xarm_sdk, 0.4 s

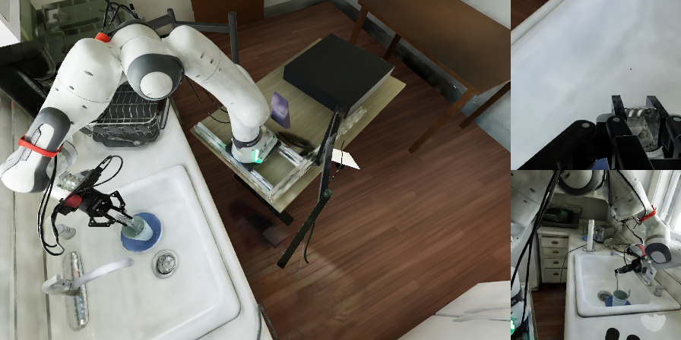R 542 -17 111, -28 74 -62, 95 30 -7, 24. Camera 408 464 904, -34 -34 -87, -71 71 0
arm.set_servo_cartesian([542.2, -17.3, 110.8, -173.3, -51.6, 102.2])
arm.set_gripper_position(230)

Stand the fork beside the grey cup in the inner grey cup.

arm.set_servo_cartesian([553.3, -29.4, 56.1, -176.1, -50.6, 104.7])
arm.set_gripper_position(0)
